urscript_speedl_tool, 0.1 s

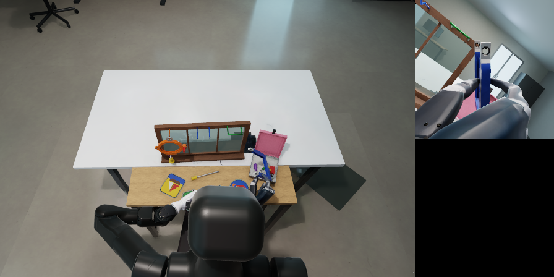R 244 982 470, -7 -32 94, 78 -60 -15, 13, tips 1 94 166, 1 131 180, -12 97 120, -32 101 120, -51 103 118. L 24 1099 384, 95 10 -30, 27 25 93, 0, tips -13 116 153, -13 147 158, 5 116 106, 20 117 104, 41 119 104. Camera 1200, 1 83 56, 100 -1 0

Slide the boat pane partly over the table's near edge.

speedl(in_tool([0.000, 0.000, 0.000, 0.00, 0.00, 0.00]), a=5) # right
rq_move(255) # right
set_thumb([0.000, 0.000, 0.000]) # right
set_index([0.000, 0.000, 0.000]) # right
set_middle([0.000, 0.000, 0.000]) # right
set_ring([0.000, 0.000, 0.000]) # right
set_little([0.000, 0.000, 0.000]) # right
speedl(in_tool([-0.016, 0.047, -0.054, -0.07, 0.37, 0.59]), a=5) # left
rq_move(255) # left
set_thumb([0.000, 0.000, 0.000]) # left
set_index([0.000, 0.000, 0.000]) # left
set_middle([0.000, 0.000, 0.000]) # left
set_ring([0.000, 0.000, 0.000]) # left
set_little([0.000, 0.000, 0.000]) # left
